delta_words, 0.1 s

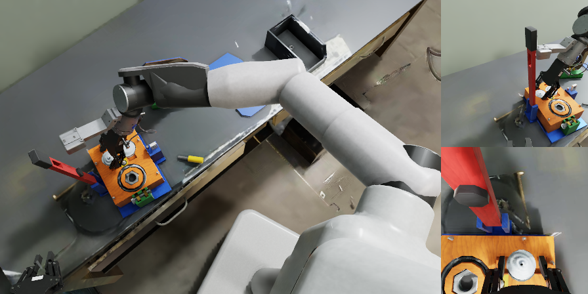R -301 892 272, -44 86 -27, -52 0 85, 49. L -355 734 6, -16 50 85, 98 0 19, 18. Camera 965, 0 95 32, 100 0 0

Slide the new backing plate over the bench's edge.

R up 8 tipaway 0 open 6 L right 0 close 1
